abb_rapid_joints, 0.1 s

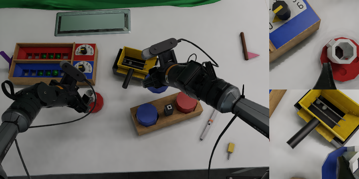R joints 38 92 -68 -14 36 29, 335 -42 165, 50 27 -82, 39 -92 -6, 32. L joints -6 82 -44 -28 34 52, 301 194 99, 36 -31 -88, -64 -77 1, 55. Camera -13 15 858, 39 2 -92, -4 -100 -4
T_ROB_R: MoveAbsJ [38.2,92.2,-67.9,-14.1,35.8,28.9], vmax, fine, tool0;
T_ROB_R: g_MoveTo 32.0;
T_ROB_L: MoveAbsJ [-6.2,82.3,-43.8,-28.4,33.8,51.8], vmax, fine, tool0;
T_ROB_L: g_MoveTo 55.3;

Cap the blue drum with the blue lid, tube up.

T_ROB_R: MoveAbsJ [53.2,87.1,-64.9,-27.7,43.2,54.8], vmax, fine, tool0;
T_ROB_R: g_MoveTo 19.1;
T_ROB_L: MoveAbsJ [-5.0,84.0,-41.3,-34.5,29.5,59.9], vmax, fine, tool0;
T_ROB_L: g_MoveTo 56.2;
